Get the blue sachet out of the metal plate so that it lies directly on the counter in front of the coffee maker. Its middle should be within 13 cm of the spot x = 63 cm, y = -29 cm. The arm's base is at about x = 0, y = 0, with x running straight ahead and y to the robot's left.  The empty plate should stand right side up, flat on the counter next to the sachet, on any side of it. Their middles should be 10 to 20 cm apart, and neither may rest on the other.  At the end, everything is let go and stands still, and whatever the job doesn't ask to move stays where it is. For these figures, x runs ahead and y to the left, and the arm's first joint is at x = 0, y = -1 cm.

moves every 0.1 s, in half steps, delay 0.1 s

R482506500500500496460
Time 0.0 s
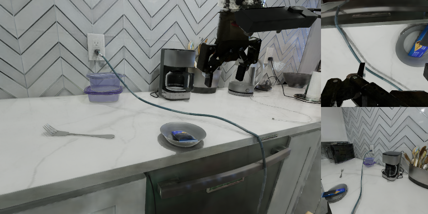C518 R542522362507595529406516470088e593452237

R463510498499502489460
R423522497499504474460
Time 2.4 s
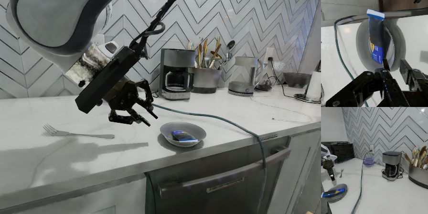C518 R498547360570568522435573479024e549444309

hold
hold
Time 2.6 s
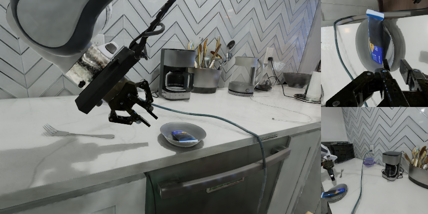C518 R498547360570568522435573479024e549444310

hold
R508512503
R516526506
R529544510
R540560514
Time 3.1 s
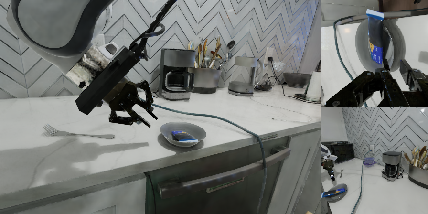C518 R499548360571567522436574479024e549444310

R541562516
R539558517
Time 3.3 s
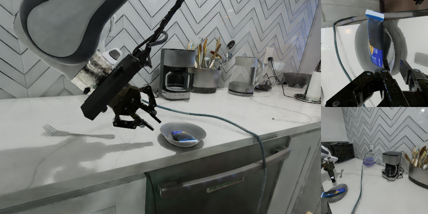C518 R502552361571567521437575479024e550445311

R534548515
R530540512503498505500
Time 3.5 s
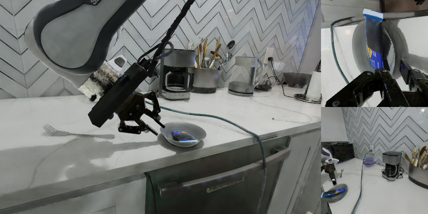C518 R504554362572567521437575479024e550445312

R521530507503498505494
R514520506503498505494
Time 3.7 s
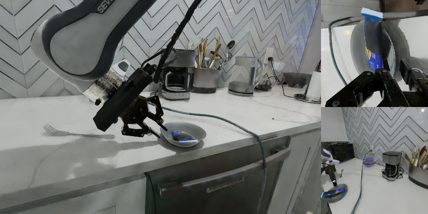C518 R506557363572567521437575479022e550445313

R509514505503498505500
R506510504501498506500
